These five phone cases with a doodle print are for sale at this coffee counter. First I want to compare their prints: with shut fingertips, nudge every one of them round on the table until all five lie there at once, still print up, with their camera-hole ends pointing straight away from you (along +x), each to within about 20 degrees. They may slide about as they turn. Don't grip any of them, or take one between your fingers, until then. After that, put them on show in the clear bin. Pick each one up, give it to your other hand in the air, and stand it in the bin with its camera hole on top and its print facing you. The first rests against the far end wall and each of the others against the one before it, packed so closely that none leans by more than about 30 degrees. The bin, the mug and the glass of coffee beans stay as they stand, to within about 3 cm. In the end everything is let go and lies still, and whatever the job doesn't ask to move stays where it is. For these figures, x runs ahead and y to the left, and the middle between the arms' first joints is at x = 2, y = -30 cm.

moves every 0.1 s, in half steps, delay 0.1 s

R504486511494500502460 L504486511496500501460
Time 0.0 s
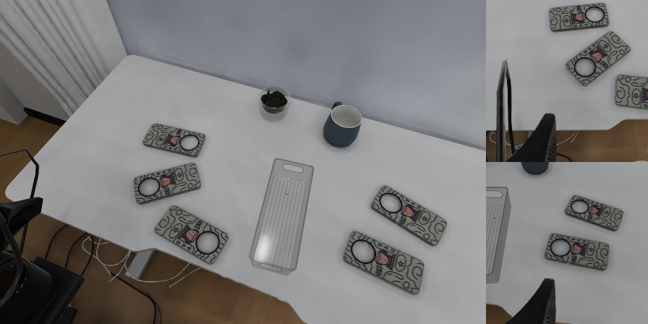C557 R564587246520563575597498476099 L423590295522570567594503466099

R510472520491502504460 L509470522493500503460
R521448548484502508460 L520448552485502506460
R530430572480504510460 L530432577481502505460
R540432603476504511460 L542434604479502506460
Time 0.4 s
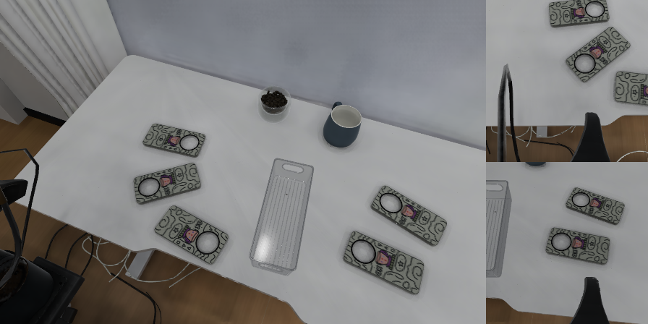C557 R566582251517571569597500476035 L425584300520577561594502465037

R547440617476504509465 L548444619479502506463
R552464634476504509481 L554466634477500507479
R554480644476504509500 L557482643477502507500
R555508654476504509500 L564508649477502507500
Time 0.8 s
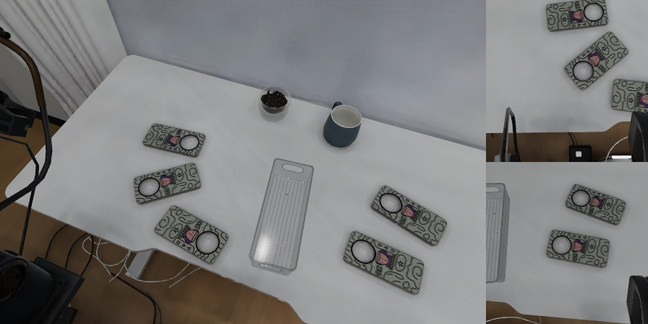C557 R573575270513582556597503474000 L433577320516586548594502465000

R555526659475504507500 L567526652479502506500
R552552658475504507500 L566550650479502506500
R550568652477504507500 L566566644481502505500
R547590643477504507500 L564586634481502505500
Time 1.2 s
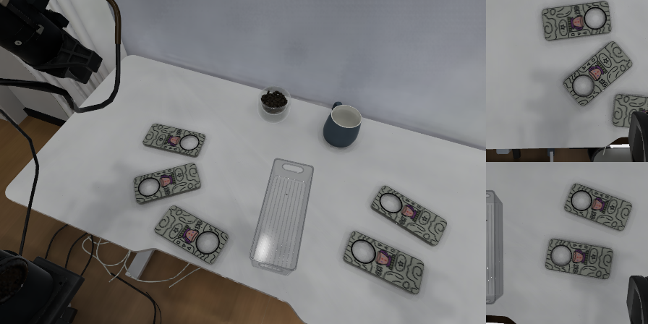C557 R581583296508591540596504472000 L442585345511593535593502464000

R541600634478502504500 L563598624482502505500
R537616623480502503500 L558614613482502505500
R533626614480502503500 L555624603482500505500
R528638601480502503500 L552634591482500505500
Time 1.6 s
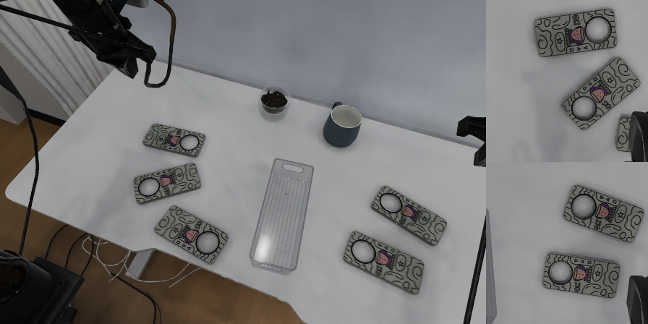C557 R587602315505596527595504470000 L451603364507597523593502462000

R524644589482502503500 L548640580482500505500
R518652575482502503500 L543648567484500504500
R515658567482502503500 L539654558484500504500
R509662552482500503500 L534658545486500503500
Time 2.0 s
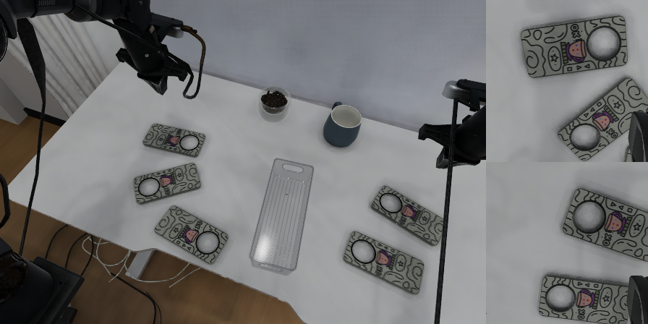C557 R590628327502599514595503468000 L457628375503599512592501462000

R506666543484500502500 L530662533486500503500
R503656529485500501500 L525650520486500503500
R501644519485500501500 L522640513488500502500
R500610511490500502500 L517606506492498501500
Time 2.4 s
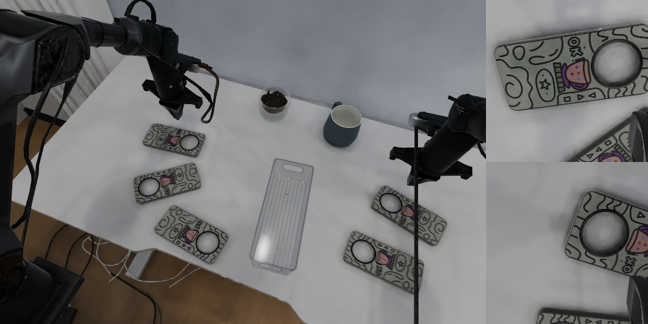C557 R590655331500600504595501468000 L459654379500600503592501461000

R500580506494500500500 L514580503494498500500
R501542508 L511542502
R502518510 L512516504
R501504508 L511504502
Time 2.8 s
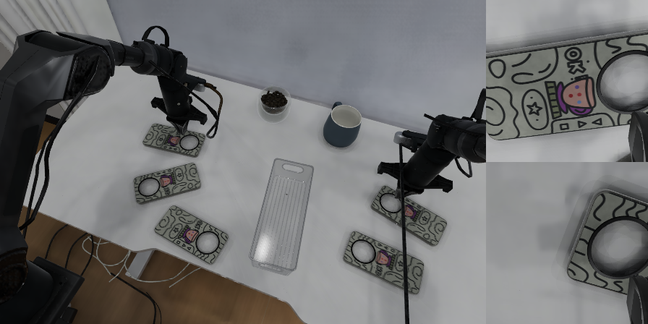C557 R590665331499600500595501468000 L460664379499600499592501461000

R503502507 L511500502
R502502506 L511502500
R501502504 L511502500
L509502501
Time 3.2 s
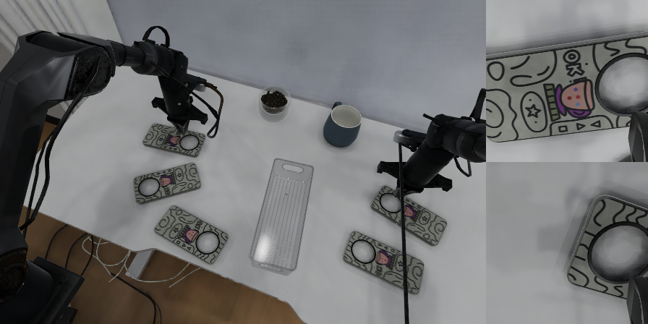C557 R590665332500600501595501468000 L460664379499600500592501461000

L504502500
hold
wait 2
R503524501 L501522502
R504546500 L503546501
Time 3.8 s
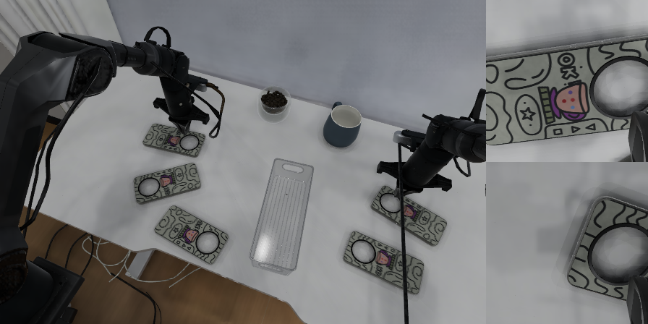C557 R590665332500600501595501468000 L461665379500600500592500462000

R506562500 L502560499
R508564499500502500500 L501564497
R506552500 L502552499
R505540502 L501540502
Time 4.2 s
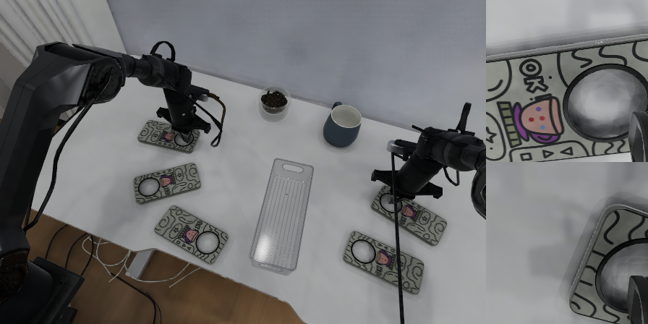C557 R590676332500600500595501468000 L461675379500600499592500462000

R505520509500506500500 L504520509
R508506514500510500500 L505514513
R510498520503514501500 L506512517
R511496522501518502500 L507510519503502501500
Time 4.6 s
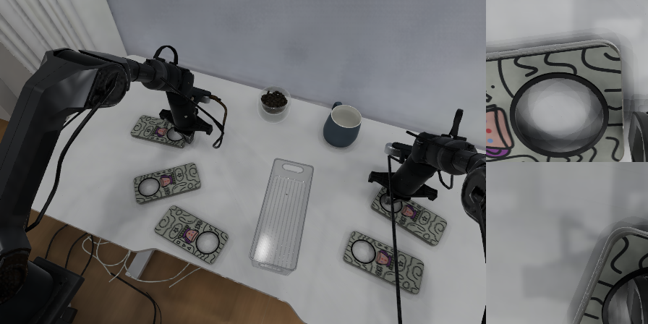C557 R591678335500600503593501464000 L463677381500600501592500462000

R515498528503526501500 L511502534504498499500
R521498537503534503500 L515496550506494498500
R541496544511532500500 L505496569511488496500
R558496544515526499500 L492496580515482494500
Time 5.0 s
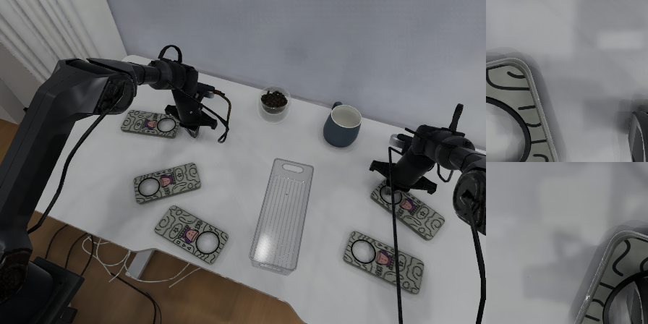C557 R594678343502600507587502451000 L466677390503600506593500464000

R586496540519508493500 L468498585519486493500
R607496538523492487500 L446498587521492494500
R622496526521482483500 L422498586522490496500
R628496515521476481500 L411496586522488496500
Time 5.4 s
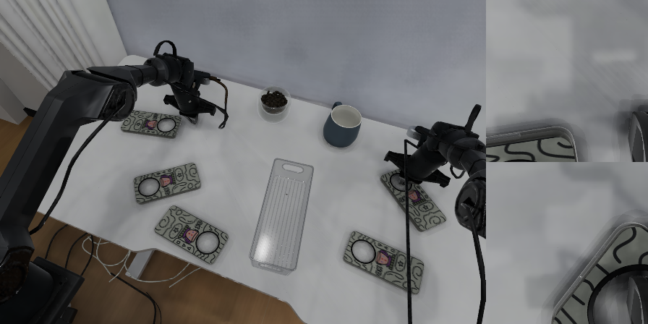C557 R608678349507598518587503451000 L461678403506598518596500471000

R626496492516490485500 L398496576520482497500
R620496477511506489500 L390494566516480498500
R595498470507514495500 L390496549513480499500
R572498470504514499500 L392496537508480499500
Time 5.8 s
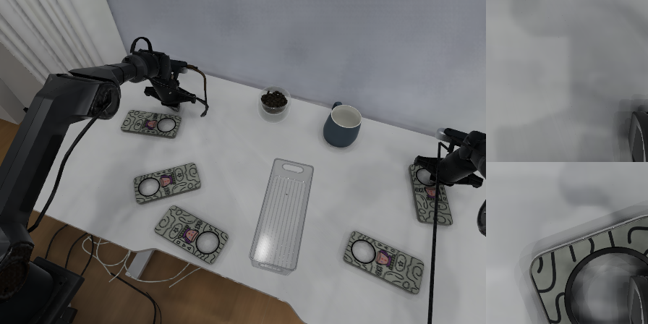C557 R627678348513596525588500453000 L445678414505596527598500482000

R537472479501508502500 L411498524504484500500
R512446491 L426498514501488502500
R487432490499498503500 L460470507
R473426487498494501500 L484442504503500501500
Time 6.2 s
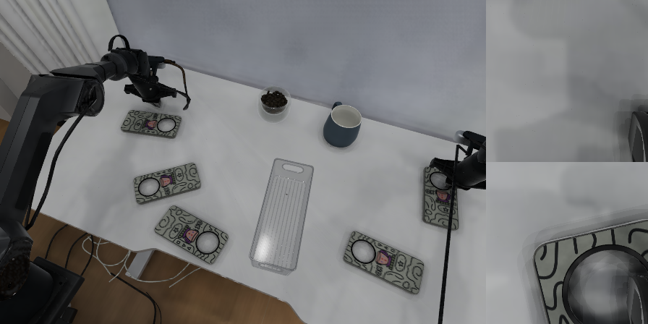C557 R631674345514596524587500450000 L433678417503596529600500491000

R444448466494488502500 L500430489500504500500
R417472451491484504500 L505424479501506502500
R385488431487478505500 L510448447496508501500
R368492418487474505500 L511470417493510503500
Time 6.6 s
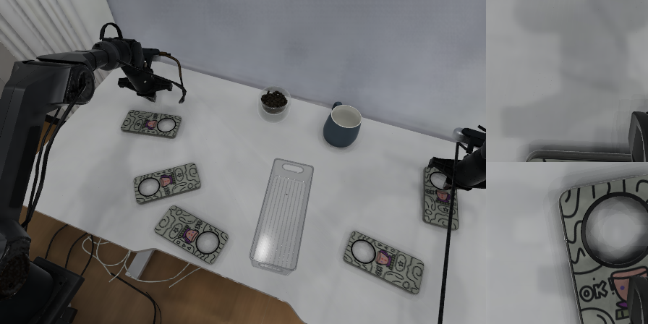C557 R619668337510598519590500456000 L433668413503596527599500490000

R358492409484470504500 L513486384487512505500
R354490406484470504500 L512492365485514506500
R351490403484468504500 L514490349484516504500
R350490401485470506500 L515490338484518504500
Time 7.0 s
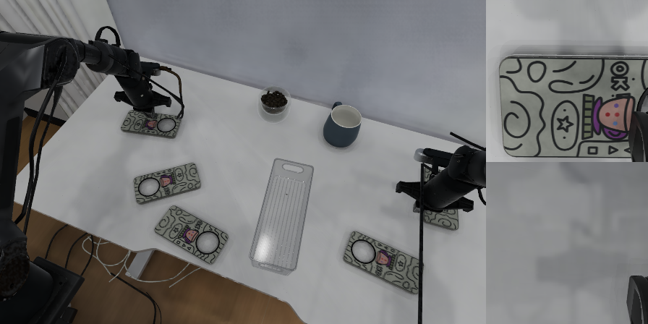C557 R594668320504599510596499472000 L435668390502599517599500485000

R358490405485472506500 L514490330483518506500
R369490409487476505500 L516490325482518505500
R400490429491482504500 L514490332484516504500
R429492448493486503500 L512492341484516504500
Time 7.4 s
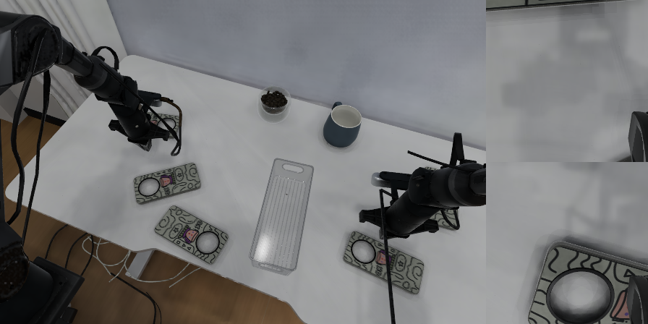C557 R572667305500600502599500487000 L438667360501600505597500476000

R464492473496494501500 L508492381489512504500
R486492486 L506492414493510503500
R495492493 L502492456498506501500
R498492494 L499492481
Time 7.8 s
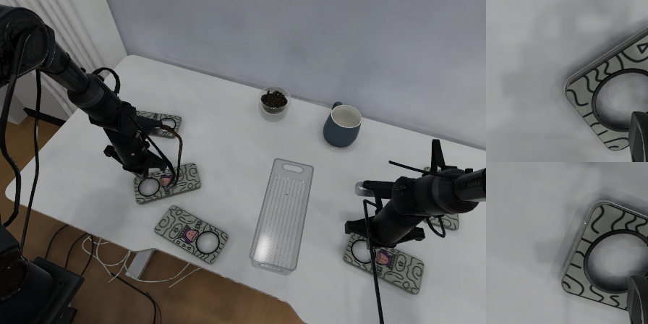C557 R568667303499600500599501490000 L439666344500600499596500471000

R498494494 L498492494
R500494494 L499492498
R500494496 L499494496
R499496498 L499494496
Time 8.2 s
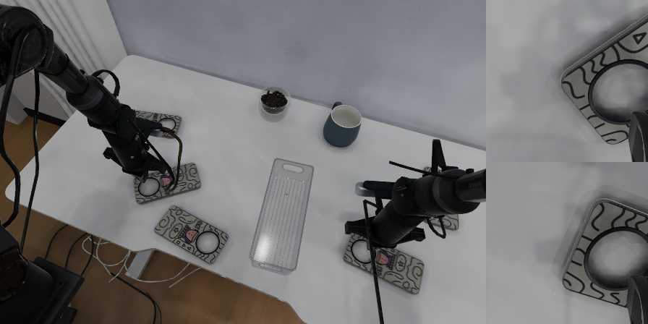C557 R568666302499600500599501490000 L439666344500600500596500471000

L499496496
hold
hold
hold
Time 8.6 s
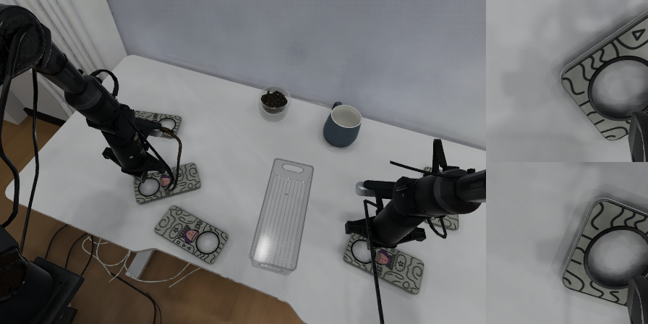C557 R568666302499600500599501489000 L439666343500600500596500471000

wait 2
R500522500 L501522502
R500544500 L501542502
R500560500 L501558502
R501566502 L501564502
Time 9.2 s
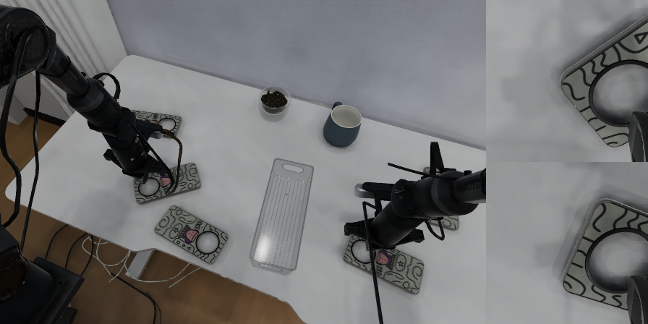C557 R567670301499600500599501489000 L439670343500600500595500470000

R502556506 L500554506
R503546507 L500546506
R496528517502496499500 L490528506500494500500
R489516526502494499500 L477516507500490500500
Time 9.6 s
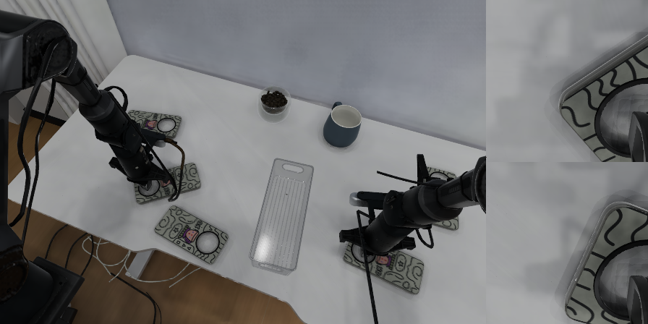C557 R567677301499600500599501489000 L439676343500600500595500470000

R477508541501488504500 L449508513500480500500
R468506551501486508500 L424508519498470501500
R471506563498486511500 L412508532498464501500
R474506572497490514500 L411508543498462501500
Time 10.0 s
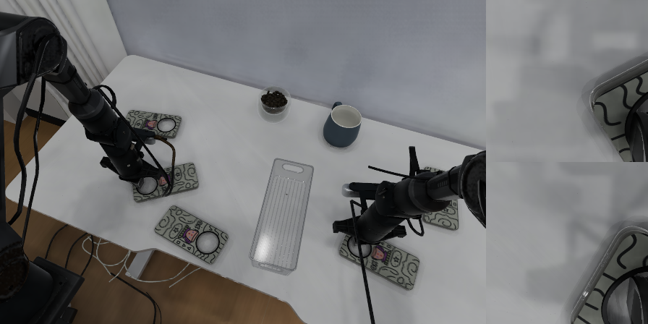C557 R563677311496600503600504495000 L430676347500600502598500481000

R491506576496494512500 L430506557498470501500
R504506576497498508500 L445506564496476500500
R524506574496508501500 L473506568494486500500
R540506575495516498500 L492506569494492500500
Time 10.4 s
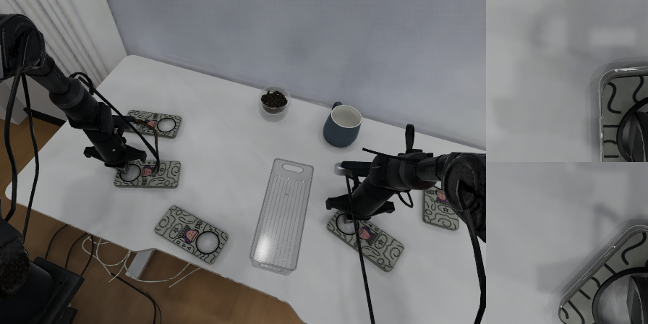C557 R562677325491600503600509497000 L421676359499600503600501494000

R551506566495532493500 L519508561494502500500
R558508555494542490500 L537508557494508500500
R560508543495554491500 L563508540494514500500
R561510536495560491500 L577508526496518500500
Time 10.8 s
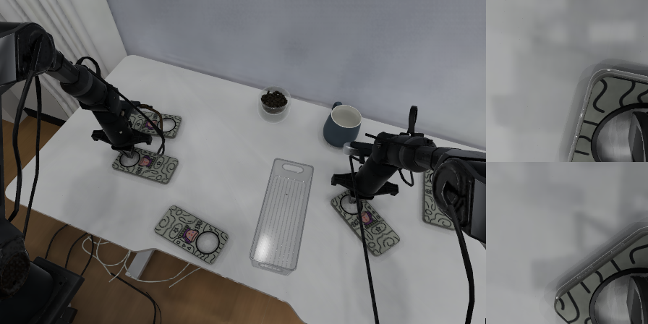C557 R569677336496600504597505477000 L426676370500600503599501489000

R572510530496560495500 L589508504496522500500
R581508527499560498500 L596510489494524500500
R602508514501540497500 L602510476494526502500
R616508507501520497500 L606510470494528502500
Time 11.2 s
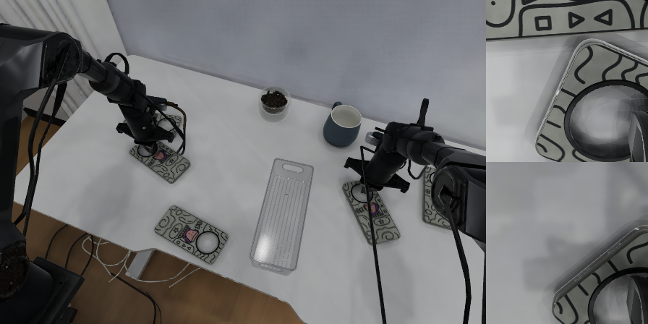C557 R580677342499600505585503447000 L442676371500600502597500474000

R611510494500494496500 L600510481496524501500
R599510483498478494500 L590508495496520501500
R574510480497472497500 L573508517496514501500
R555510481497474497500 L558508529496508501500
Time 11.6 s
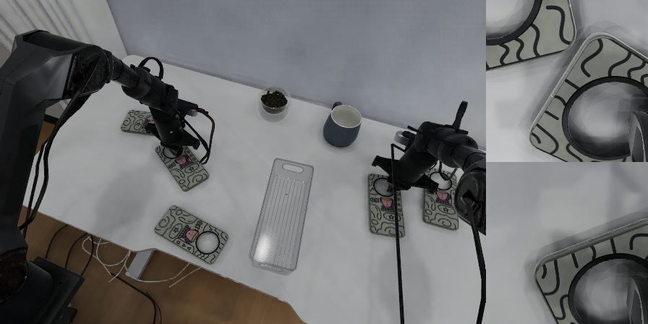C557 R596677341501600506587502451000 L458676370501600502592501460000

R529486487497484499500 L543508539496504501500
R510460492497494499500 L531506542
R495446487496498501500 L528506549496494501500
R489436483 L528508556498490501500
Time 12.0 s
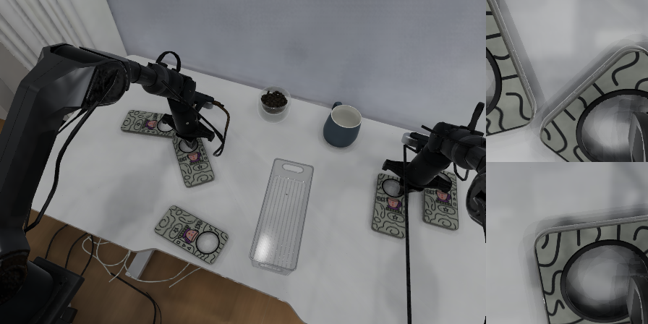C557 R599673339501600505590502457000 L465676379501600503591501458000

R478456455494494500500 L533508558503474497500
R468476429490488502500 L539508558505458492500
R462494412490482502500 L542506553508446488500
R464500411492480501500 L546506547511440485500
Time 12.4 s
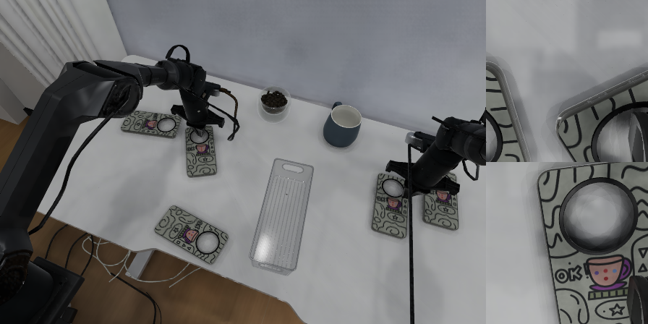C557 R594667328499600499592501460000 L471677390503600508597499474000

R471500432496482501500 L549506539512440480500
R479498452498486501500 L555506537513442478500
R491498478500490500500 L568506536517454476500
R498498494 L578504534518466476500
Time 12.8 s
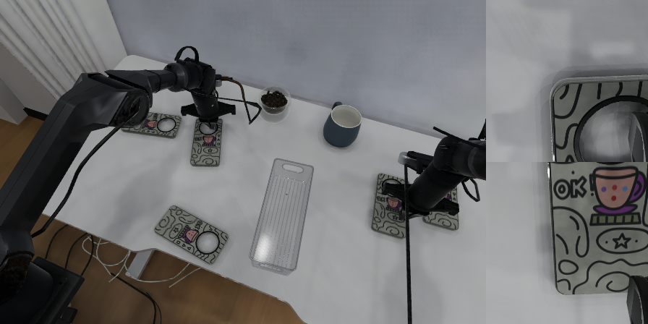C557 R590667318497600495594501467000 L480677396509598517599490504000

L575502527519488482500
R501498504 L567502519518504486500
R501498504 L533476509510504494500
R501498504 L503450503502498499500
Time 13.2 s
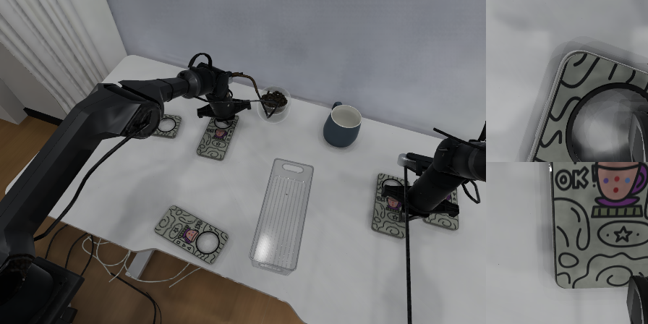C557 R590667318498600496595501467000 L491676398516595527598482506000

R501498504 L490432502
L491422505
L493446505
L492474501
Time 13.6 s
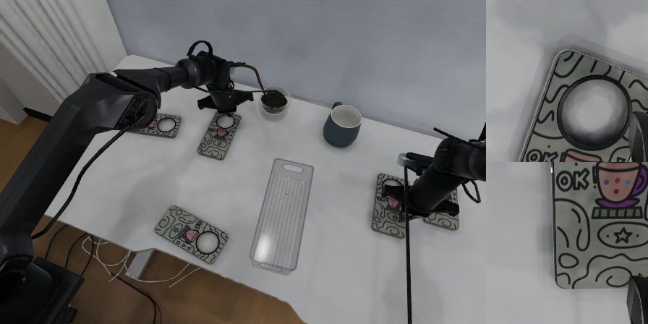C557 R590667318498600496595501468000 L491666399516595527598482506000

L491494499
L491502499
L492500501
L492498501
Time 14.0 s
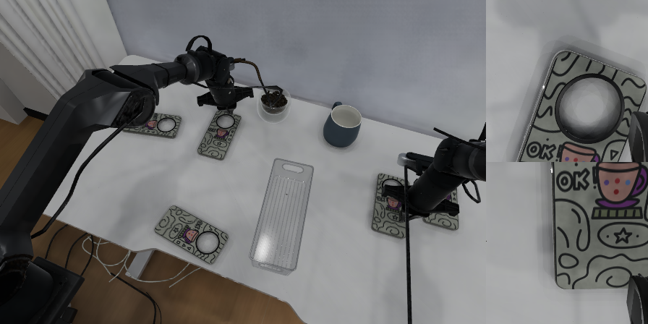C557 R590667318498600496595501468000 L490665399515595527598482506000

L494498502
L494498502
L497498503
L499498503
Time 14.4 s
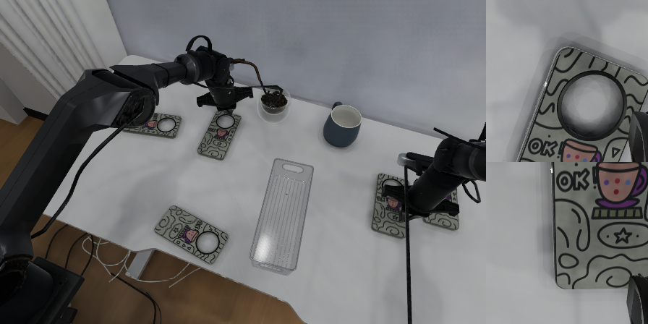C557 R590667318498600496595501468000 L490665398515595526598483507000

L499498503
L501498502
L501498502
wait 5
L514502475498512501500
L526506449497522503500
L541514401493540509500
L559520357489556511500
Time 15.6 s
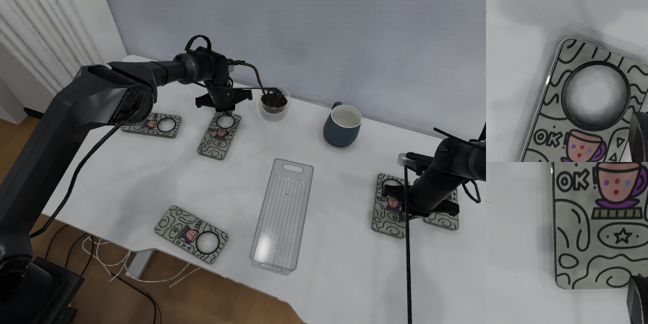C557 R590667318498600496595501468000 L490665393514596523599485500000

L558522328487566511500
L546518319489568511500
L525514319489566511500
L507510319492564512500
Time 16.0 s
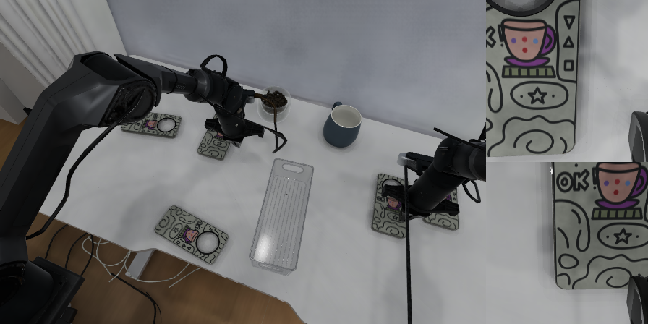C557 R590667318498600496595501468000 L497668364513599511593491465000

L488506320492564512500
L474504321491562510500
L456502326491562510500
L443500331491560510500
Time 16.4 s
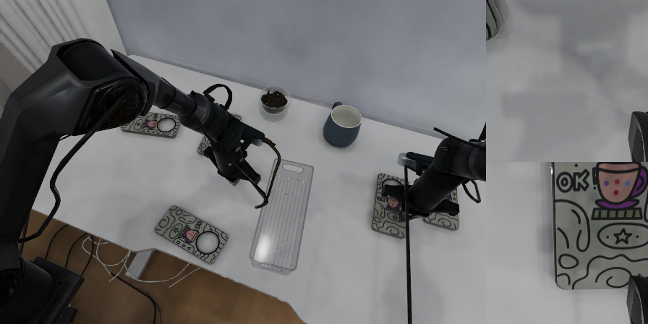C557 R590667318498600496595501468000 L493667335509600501576494435000

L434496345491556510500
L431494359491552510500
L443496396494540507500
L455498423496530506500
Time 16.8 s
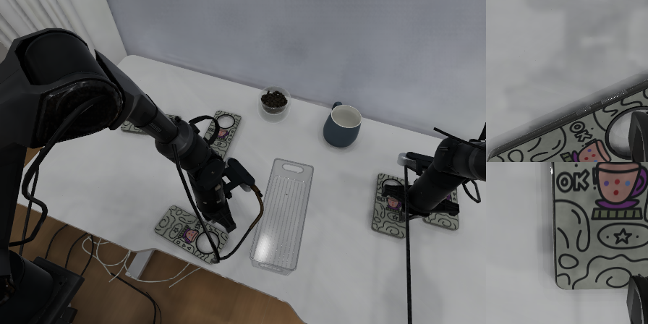C557 R590667318498600496595501468000 L482665313503600494555494416000

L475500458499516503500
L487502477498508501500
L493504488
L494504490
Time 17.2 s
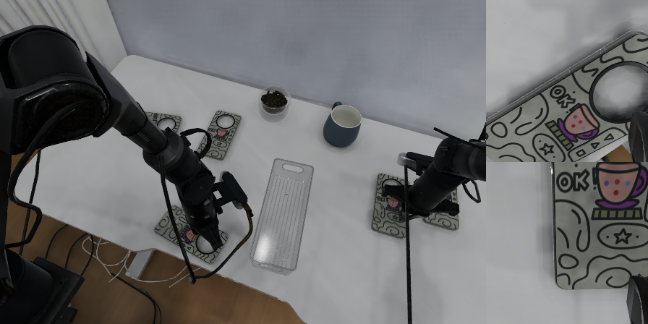C557 R590667318498600496595501468000 L480665309502600494549494413000

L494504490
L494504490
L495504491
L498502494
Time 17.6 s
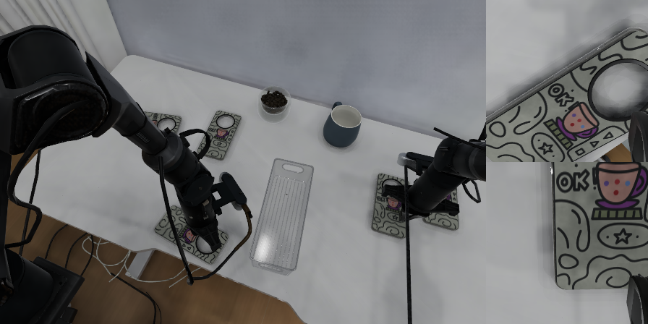C557 R590667318498600496595501468000 L479665308502600494549493413000

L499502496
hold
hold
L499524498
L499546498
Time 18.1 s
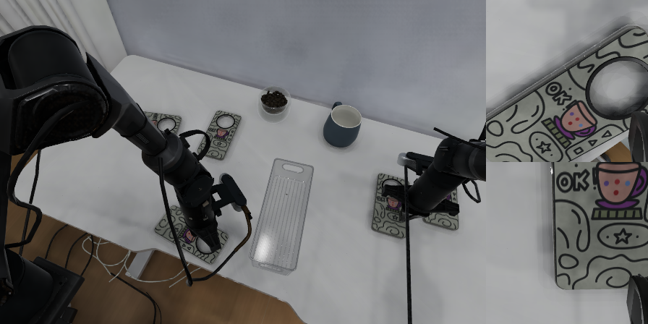C557 R590667318498600496595501468000 L479665308502600493549493413000

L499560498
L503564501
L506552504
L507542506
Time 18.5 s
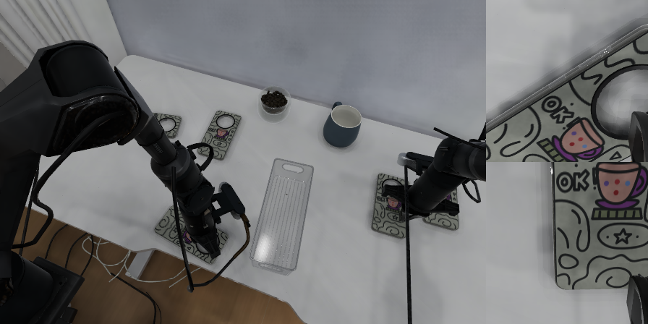C557 R590667318498600496595501468000 L478674307501600493548493413000

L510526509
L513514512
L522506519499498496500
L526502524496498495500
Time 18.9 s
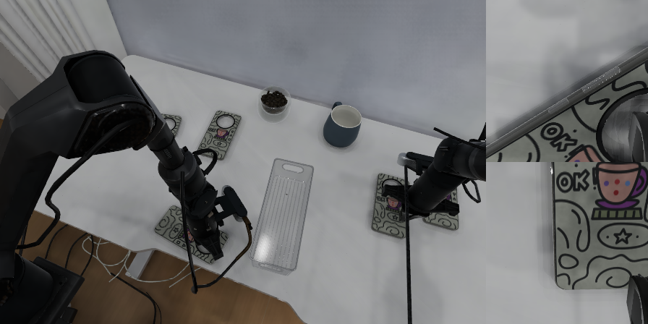C557 R590667318498600496595501468000 L481677308503600494548493413000

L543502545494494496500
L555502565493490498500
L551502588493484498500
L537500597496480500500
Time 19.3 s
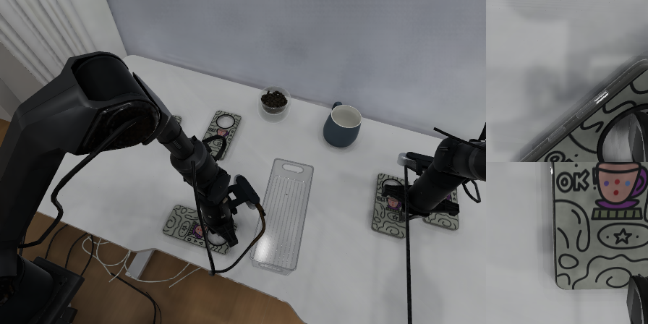C557 R590667318498600496595501468000 L490677317508599492551489415000

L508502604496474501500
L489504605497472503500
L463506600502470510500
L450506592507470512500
